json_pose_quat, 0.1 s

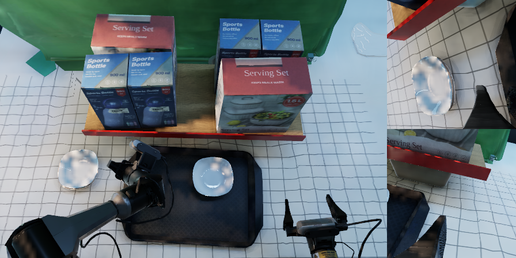R 181 -292 155, 96 3 -26, 9 -98 20, 100. L 282 207 111, 47 47 -75, -21 -76 -61, 23. Camera -2 6 964, 44 1 -90, 1 -100 0
{"right": {"position": [0.181, -0.292, 0.155], "rotation": [0.053, 0.789, 0.097, 0.605], "gripper": 0.100}, "left": {"position": [0.282, 0.207, 0.111], "rotation": [0.294, -0.917, 0.179, -0.199], "gripper": 0.023}}

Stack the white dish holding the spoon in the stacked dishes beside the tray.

{"left": {"position": [0.271, 0.172, 0.107], "rotation": [0.272, -0.902, 0.254, -0.220]}}
